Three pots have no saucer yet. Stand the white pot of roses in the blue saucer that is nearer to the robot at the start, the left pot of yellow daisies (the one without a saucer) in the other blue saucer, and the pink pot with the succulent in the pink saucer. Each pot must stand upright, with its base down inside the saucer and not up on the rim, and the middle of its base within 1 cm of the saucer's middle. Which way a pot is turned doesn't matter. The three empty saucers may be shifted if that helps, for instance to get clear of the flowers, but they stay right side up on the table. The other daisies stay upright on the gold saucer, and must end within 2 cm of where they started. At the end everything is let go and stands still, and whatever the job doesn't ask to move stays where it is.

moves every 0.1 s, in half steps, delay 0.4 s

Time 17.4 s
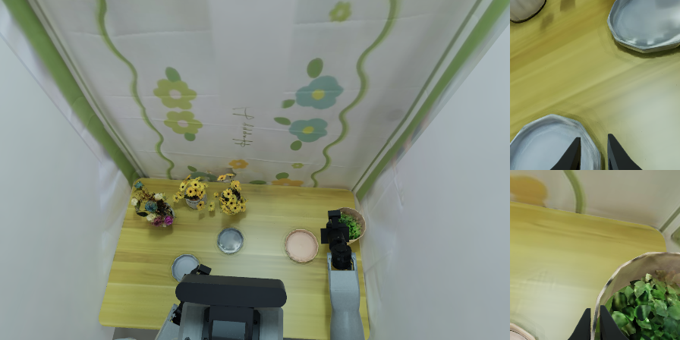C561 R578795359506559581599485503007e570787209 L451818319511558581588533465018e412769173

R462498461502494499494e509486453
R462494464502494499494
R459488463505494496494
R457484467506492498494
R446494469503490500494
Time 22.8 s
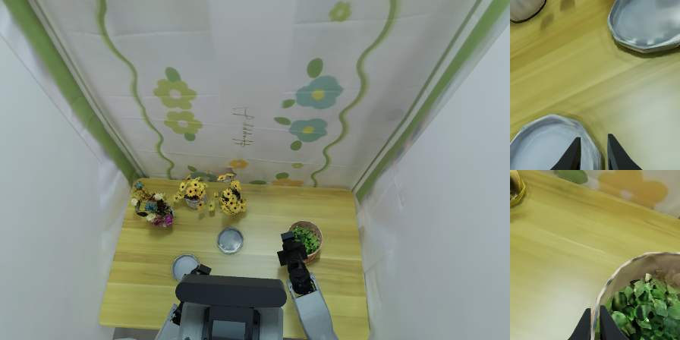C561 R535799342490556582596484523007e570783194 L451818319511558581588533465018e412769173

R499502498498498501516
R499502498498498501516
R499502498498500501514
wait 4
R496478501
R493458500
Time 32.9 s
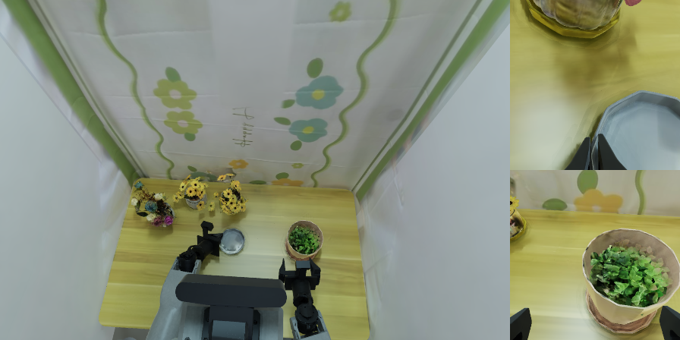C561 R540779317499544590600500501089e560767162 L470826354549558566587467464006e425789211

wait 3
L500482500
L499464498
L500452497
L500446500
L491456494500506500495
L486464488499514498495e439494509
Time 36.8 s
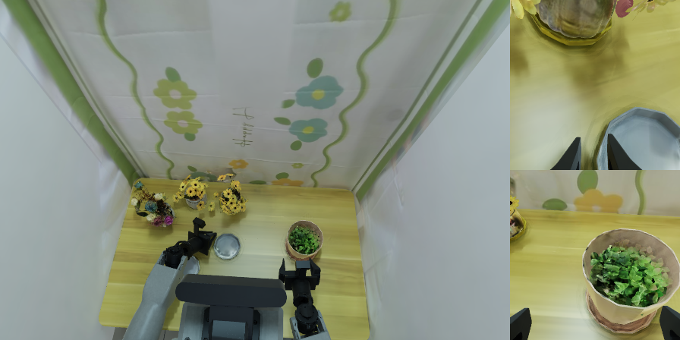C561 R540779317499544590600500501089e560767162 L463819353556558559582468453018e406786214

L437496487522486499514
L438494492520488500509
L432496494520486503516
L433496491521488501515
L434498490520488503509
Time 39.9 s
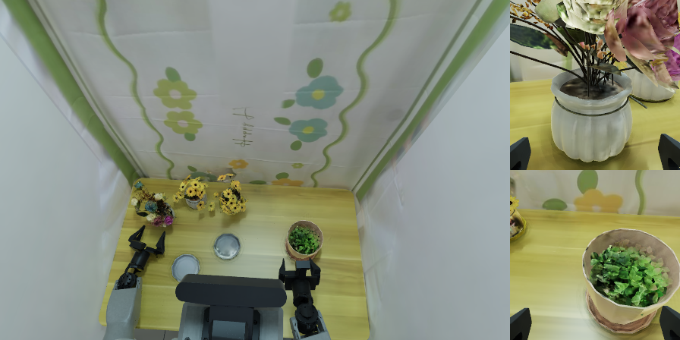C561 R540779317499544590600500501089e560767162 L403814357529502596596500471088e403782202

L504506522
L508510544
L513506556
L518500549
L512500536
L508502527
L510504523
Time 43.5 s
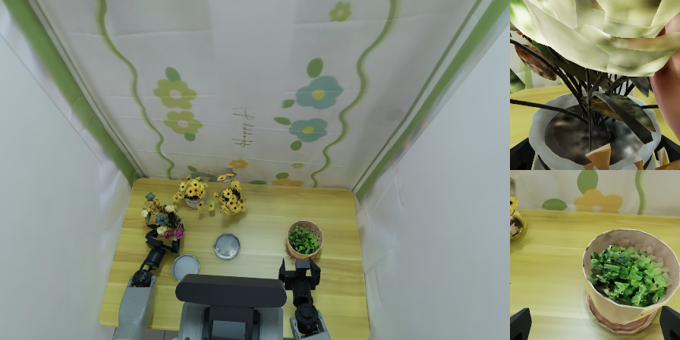C561 R540779317499544590600500501089e560767162 L422809356535505594594499465082e407782199

L559484478505506496490
L563484480504506499490
L555484483504504499490
L559482482504504499490
L565484483503504498490
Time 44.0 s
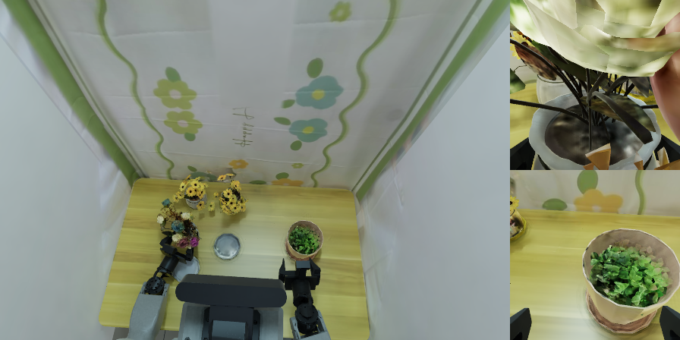C561 R540779317499544590600500501089e560767162 L437809349540505592592499460082e411781193

L557486486
L560486487503504498490
L559486488
L554484489504502499490
L532484493
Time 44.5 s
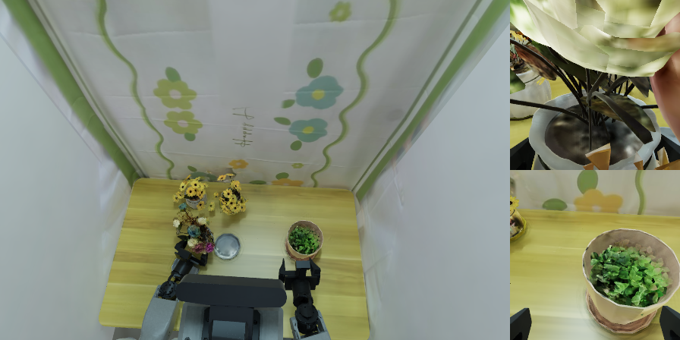C561 R540779317499544590600500501089e560767162 L453809344544505590590500456082e415780190

L525484496
L520484497503500498490
L525484496
L526484495
L520486497
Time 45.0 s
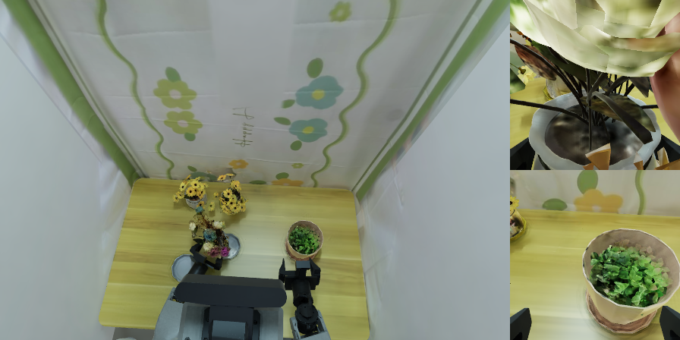C561 R540779317499544590600500501089e560767162 L466809341547505588588499453082e421780189

L513486500
L512486499504500499490
L514486499
L516486498
L508486501
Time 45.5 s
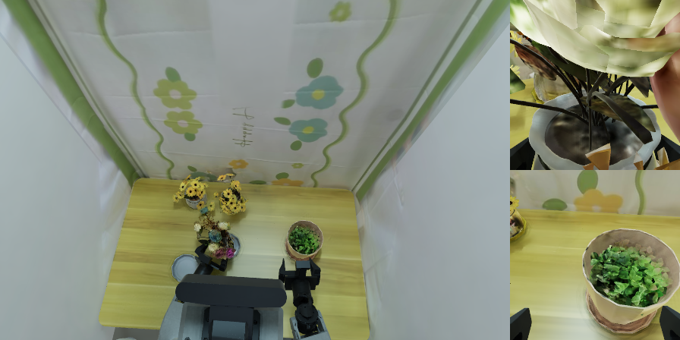C561 R540779317499544590600500501089e560767162 L471809340547505588588499453082e423780188

L504486502
L500486503
L497486502
L497488502
L498492501
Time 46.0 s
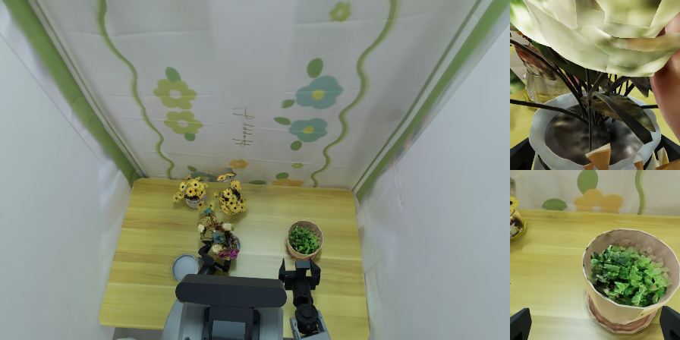C561 R540779317499544590600500501089e560767162 L474809339547505588588499453082e424780188

hold
hold
hold
L502512499
L502522499
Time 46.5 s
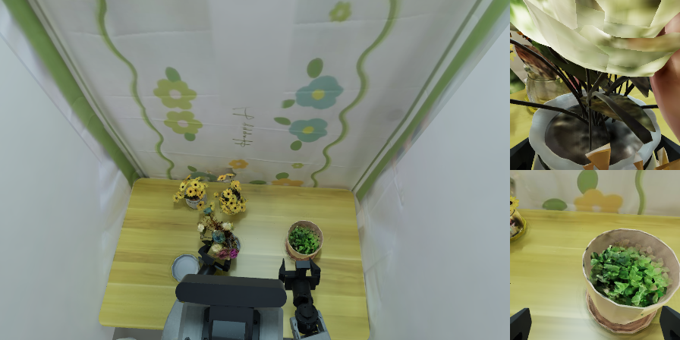C561 R540779317499544590600500501089e560767162 L474807339547503588588500453082e424781188

L502528499
L501524502
L502516503503500500490
L502516503
L501516502
L501516502
L501514502
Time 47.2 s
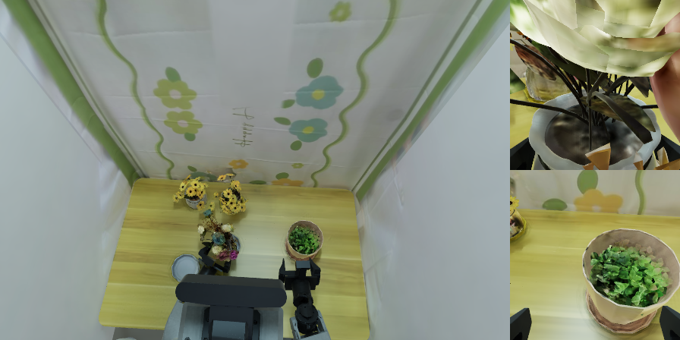C561 R540779317499544590600500501089e560767162 L474812339547503588588500453082e425781188

L501510502
L503508500
L503506500
L503506500
L503506500
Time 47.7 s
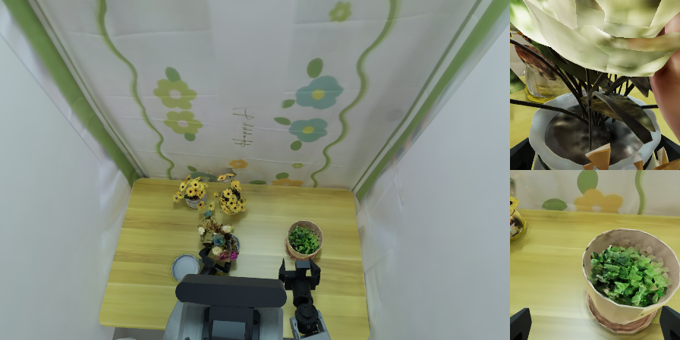C561 R540779317499544590600500501089e560767162 L474814339547502588588501453082e425781189

L503506500
L502506499
L502506499
L500504500
hold
hold
L500502500500500500514
L500502500500500500508
L499502498500500500507
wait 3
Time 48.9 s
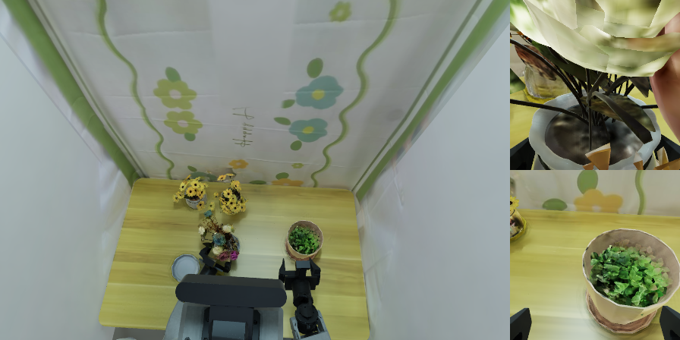C561 R540779317499544590600500501089e560767162 L474814339547501588588501453084e425781190

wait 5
L490498480
L478496461
L471494442
L461500429
L469500443
L456496476494500502500
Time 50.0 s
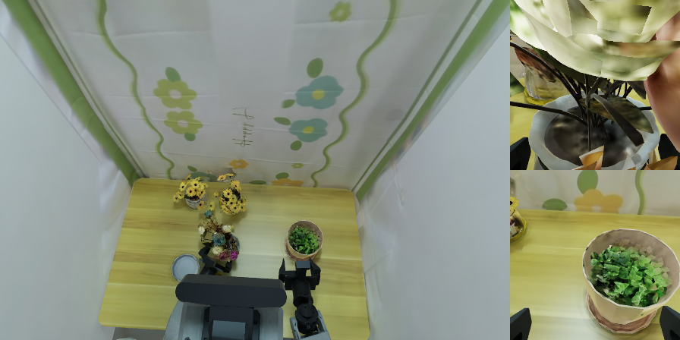C561 R540779317499544590600500501089e560767162 L474813339547500588588501453089e425781189

L439494499492500503500
L441486512
L445492524496498505500
L452498536492498503500
L448496547492498503500
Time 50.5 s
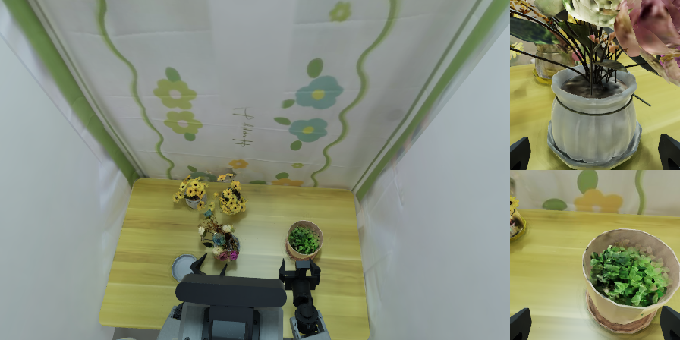C561 R540779317499544590600500501089e560767162 L465814326547504588588499453089e419774179

L461490538
L462494539498496504500
L462498546496494501500
L453500556494492502500
L451502565497490502500
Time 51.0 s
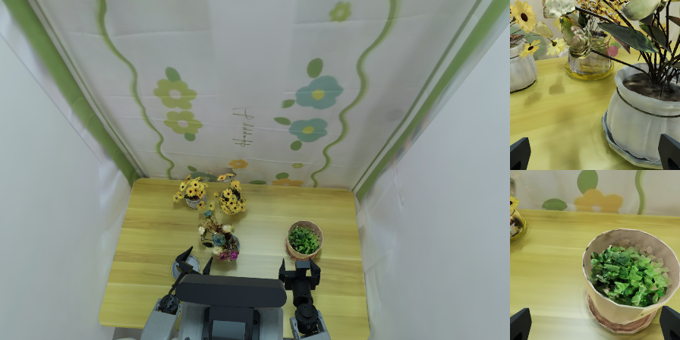C561 R540779317499544590600500501089e560767162 L451812334544509589590500455089e412775182

L459498574498490501500
L466502574497488500500
L477508575498486501500
L484510578498484501500
L492512574500486500500
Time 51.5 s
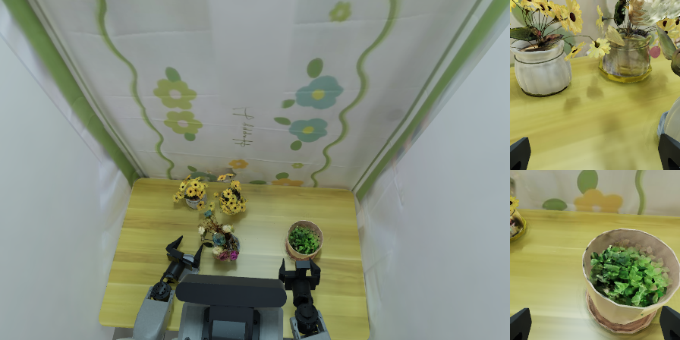C561 R540779317499544590600500501089e560767162 L441813346539514591592500461089e410779191

L496504551500492500500
L502506539500494500500
L502510536500492500500
L504514535500492500500
L509512528499494498500
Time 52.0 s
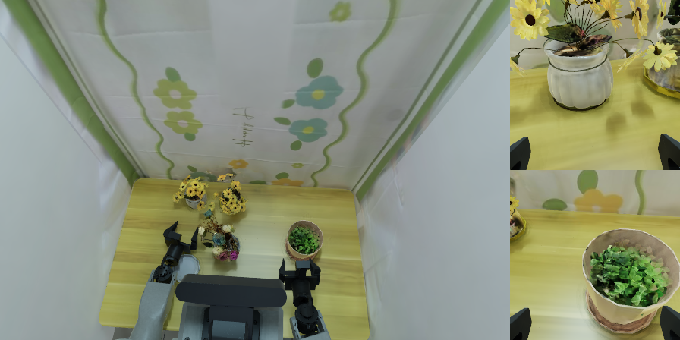C561 R540779317499544590600500501089e560767162 L436816363528515595596500472089e414786204

L507504525
L501500522500496500500
L502502519
L504506515498496501500
L505506516
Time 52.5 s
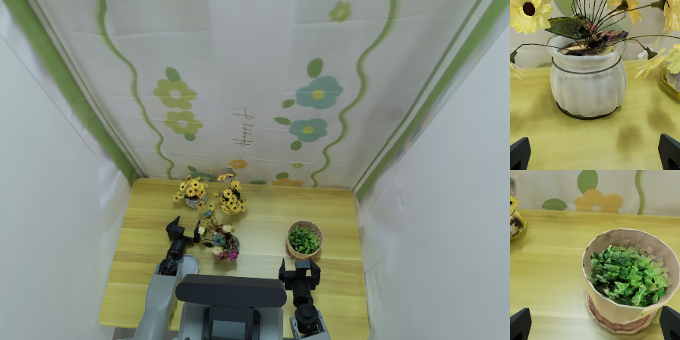C561 R540779317499544590600500501089e560767162 L436819370523516596597500477089e418788211

L505504516500496500500
L503502510
L502500506
L503498500
hold
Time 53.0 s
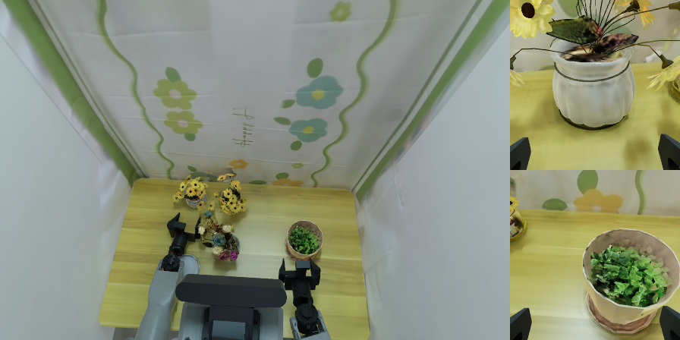C561 R540779317499544590600500501089e560767162 L436820374520516597598500480089e420789214

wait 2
L507504522
L514508545
L517504558
L514496555
L508498540
L506500531
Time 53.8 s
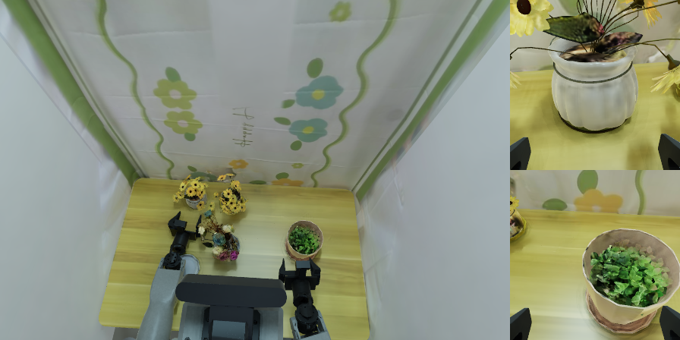C561 R540779317499544590600500501089e560767162 L437821376519517597598500481089e421790217

L504502525
L504502522
L505502516
L505498516
L503498518
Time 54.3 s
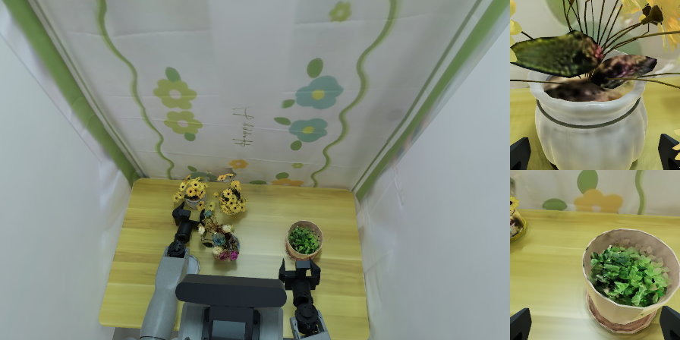C561 R540779317499544590600500501089e560767162 L439821387519516597598500481089e424792227

L503500518
L504500515
L503500508500500500460
L502500503500500500460
L503502500500500500460
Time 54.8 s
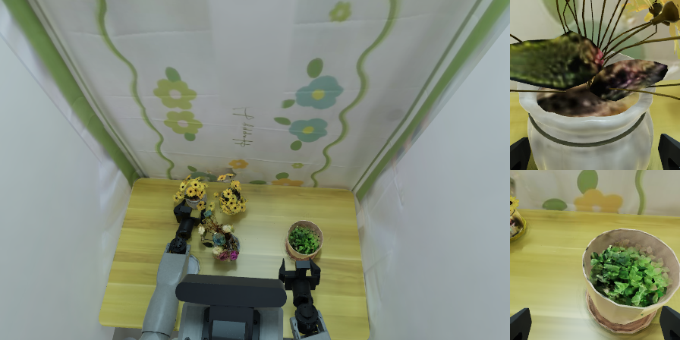C561 R540779317499544590600500501089e560767162 L440821390519516597598500481089e424792230

L503500500500500500460
L503502500500500500460
hold
hold
hold
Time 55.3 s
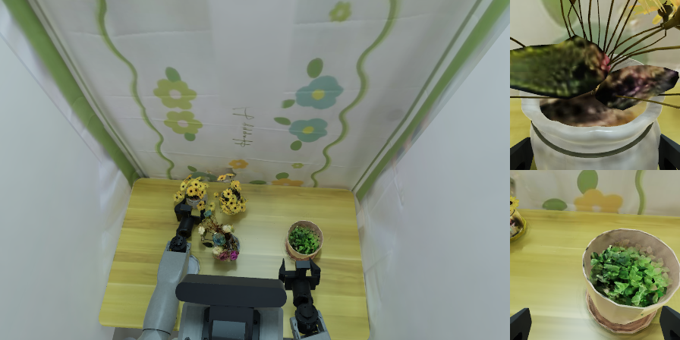C561 R540779317499544590600500501089e560767162 L440821392519516597598500481084e424792232

hold
L486486488499502498490
L470470477499506498490
L455462464502508499490
L429464456504506502490
L440478468
L454482462503506500490
L454484452502506499490
L462476456504506499490
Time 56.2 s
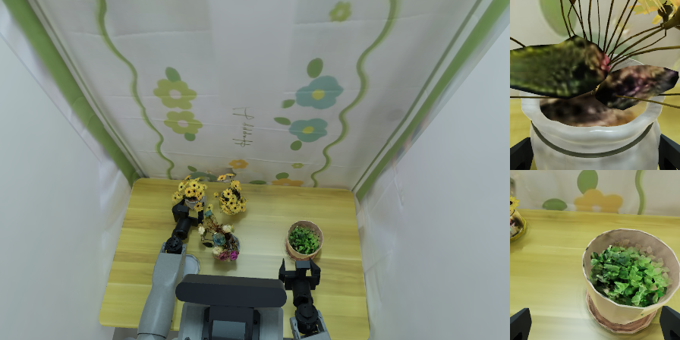C561 R540779317499544590600500501089e560767162 L437817388524517596597499476084e421791228

L452476451504504502490
L453482442
L467480447
L476484443
L483486432
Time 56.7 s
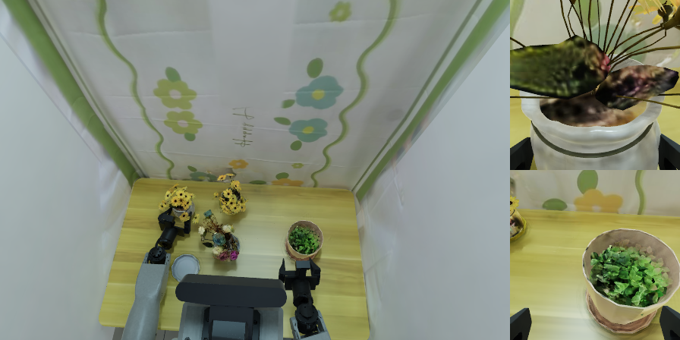C561 R540779317499544590600500501089e560767162 L426816377528518594596498472084e412788218

L487482440
L494486436
L504492429
L507486440504498499490
L512486440504496499490
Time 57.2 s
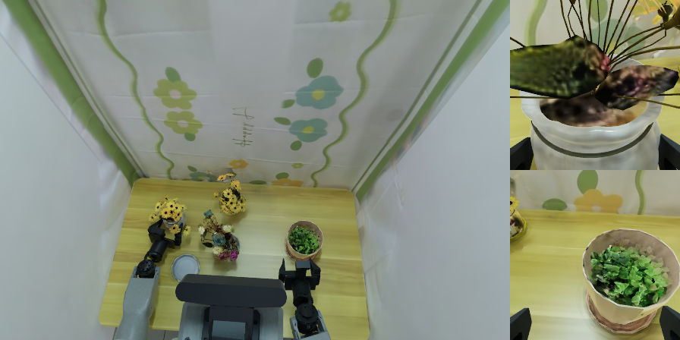C561 R540779317499544590600500501089e560767162 L420814363528518594596499471084e407784205

L517488437503494500490
L519484443506496501490
L521488439504496499490
L523492435503494500490
L522486443
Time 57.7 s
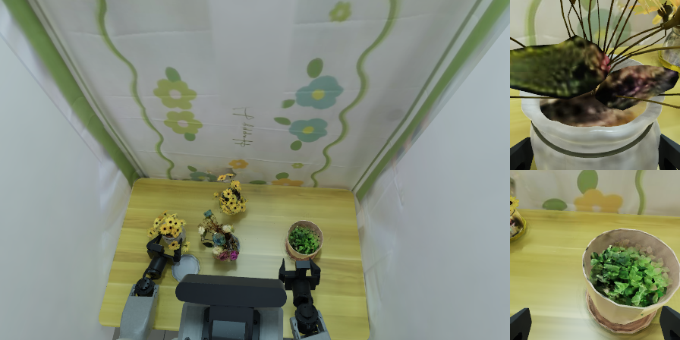C561 R540779317499544590600500501089e560767162 L421815348527518595596499473084e409779191

L526488442502498499490
L523492442502496499490e535470448
L521486446e540470450
L511486469
L506486475
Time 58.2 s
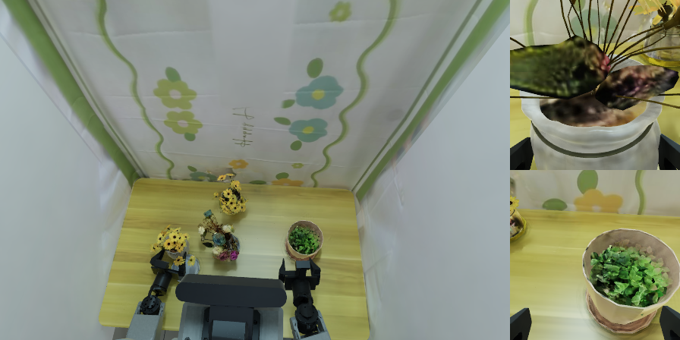C561 R540779317499544590600500501089e560767162 L427815333524518595597499476084e415772177

L507484477
L509482476506498501490
L506488478
L505492481
L505488486e522490486
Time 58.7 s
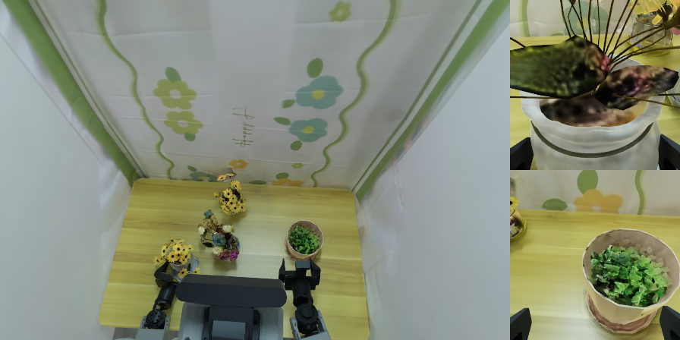C561 R540779317499544590600500501089e560767162 L431815323522518596597499478084e421767169

L503484488e523492487
L506484488
L503484488
L501486494
L497486500
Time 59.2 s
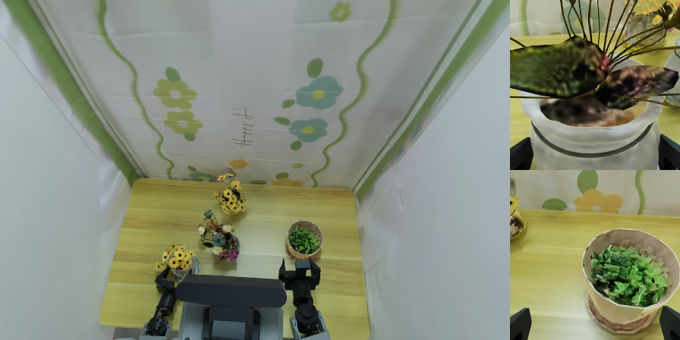C561 R540779317499544590600500501089e560767162 L433815318521518596598499478084e423764165

L497486502
L497486502
L497486502
L497486502
L500490503
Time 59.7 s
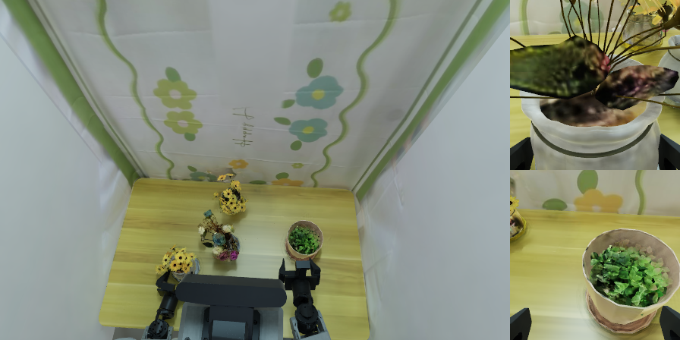C561 R540779317499544590600500501089e560767162 L434815316521518596598499479084e426763163

L498494501
hold
hold
hold
hold
hold
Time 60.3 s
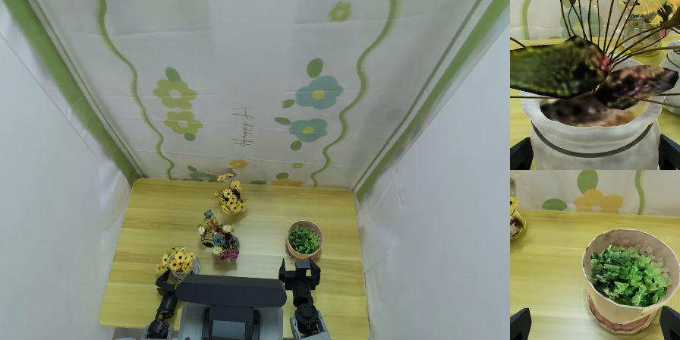C561 R540779317499544590600500501089e560767162 L434813316521516596598499479084e426763163

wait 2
L502514499500498500490
L503524498
L506530498498498501490
L503526500
L505516504
L504514502
L503516500
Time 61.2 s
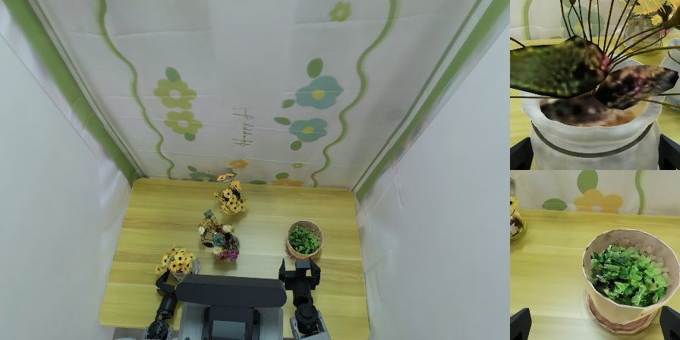C561 R540779317499544590600500501089e560767162 L433815315521516596598500479084e426763163

L506516501
L506516501
L504510502
L504506502
L504506502
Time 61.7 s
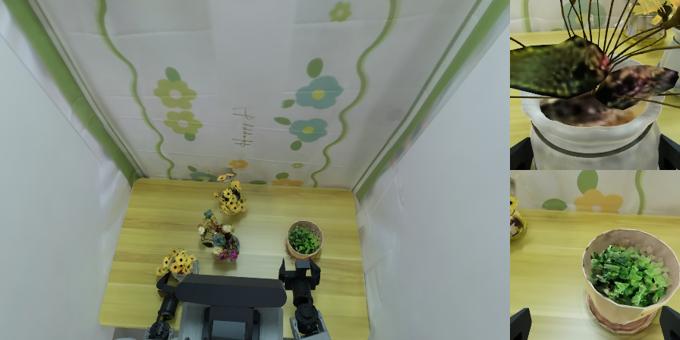C561 R540779317499544590600500501089e560767162 L433819315520517597598501480084e426764164

L504506502
L504506499
L504504499
L503504498
L502504499
L502504499
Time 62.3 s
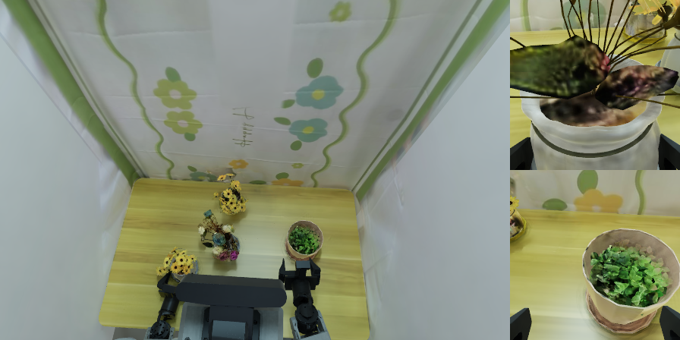C561 R540779317499544590600500501089e560767162 L433820316520516597598501480084e426765165

hold
L500502500500500500514
L500500500500500500506
L500500500500500500506
hold
hold
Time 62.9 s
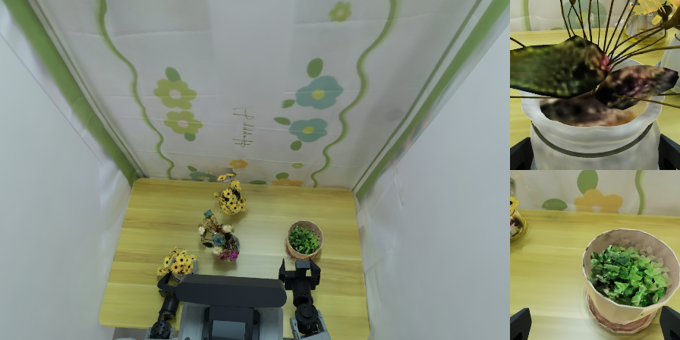C561 R540779317499544590600500501089e560767162 L434820316519516597598500480084e427765165

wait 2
L495500481
L492498463
L487498444
L485502434
L481502446498502501500
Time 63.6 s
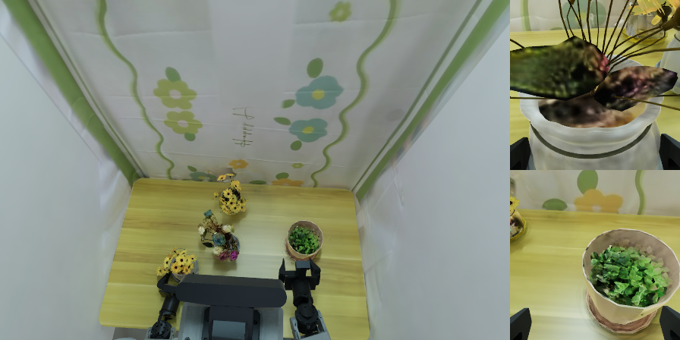C561 R540779317499544590600500501089e560767162 L434820316520516597598500480089e427764164

L482496461498506501500
L483492471500508500500
L479490476500508500500e489482486
L483492481500506500500e501486489
L485494484500504500500
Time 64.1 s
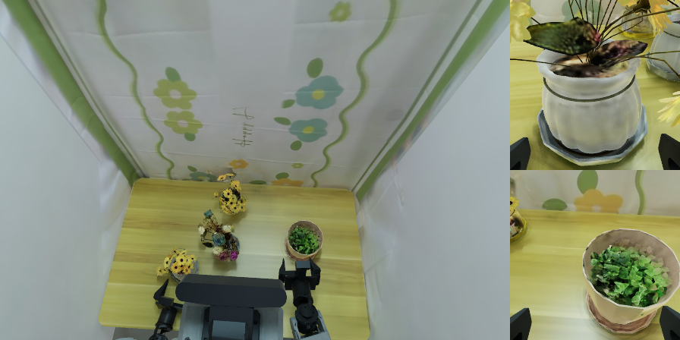C561 R540779317499544590600500501089e560767162 L432820304521516596598500479089e426758158

L492494483
L491498482500504500500e508490491
L491496484500504500500e514492492
L485494487500502500500
L493498490
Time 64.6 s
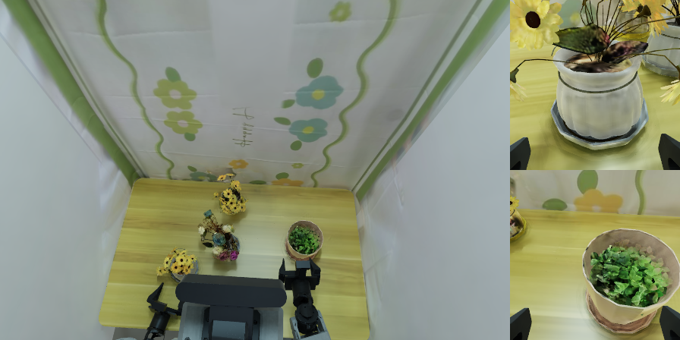C561 R540779317499544590600500501089e560767162 L428818301527516595596501473089e423755155

L498498494
hold
hold
hold
hold
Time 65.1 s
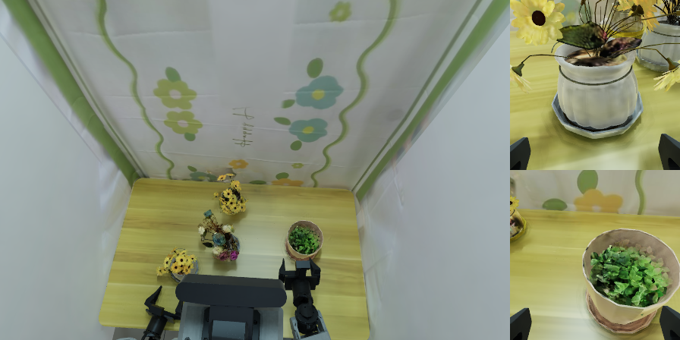C561 R540779317499544590600500501089e560767162 L427818298529516594595501470089e424753154

hold
hold
hold
hold
hold
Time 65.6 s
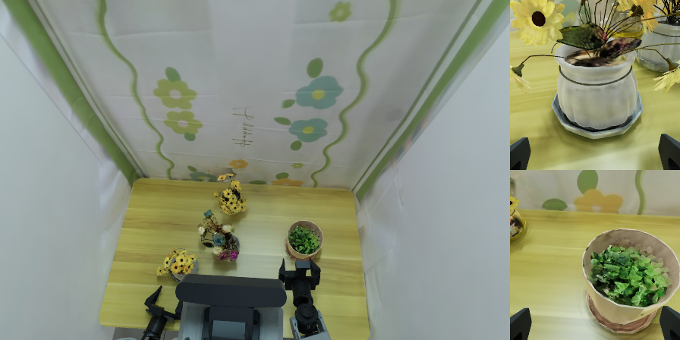C561 R540779317499544590600500501089e560767162 L427817298530516594595501470089e424753154

hold
hold
hold
hold
hold
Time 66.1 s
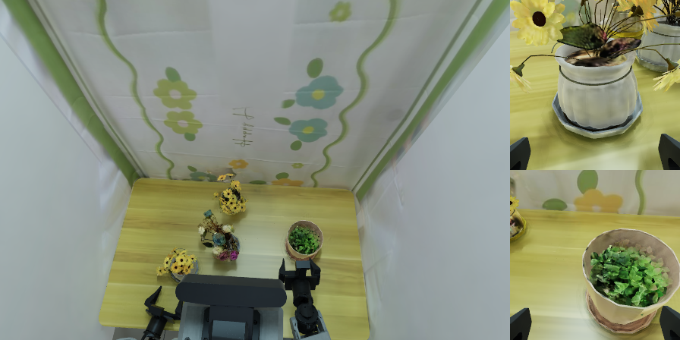C561 R540779317499544590600500501089e560767162 L427817298530516594595501470089e424753154

done
